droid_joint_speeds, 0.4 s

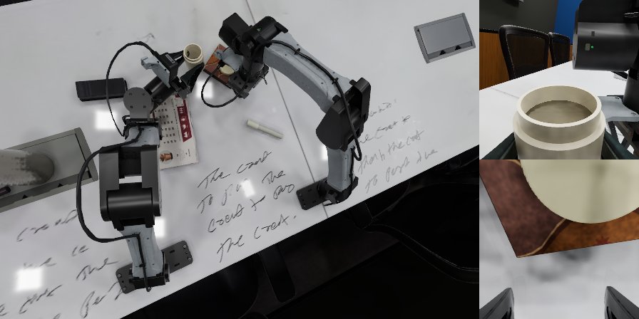R joints 21 135 115 -78 1 -8, 398 -139 36, -12 -7 -99, 48 -88 0, 63. L joints -18 136 69 79 49 -19, 479 3 133, 39 -91 13, -91 -36 18, 49. Camera 210 136 775, -2 -23 -97, -35 -91 22

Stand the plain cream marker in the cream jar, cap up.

[0.30, -0.56, -0.87, 0.12, 0.04, -0.27, 0.49, 0.00, 0.00, 0.00, 0.00, 0.00, 0.00, 0.93]
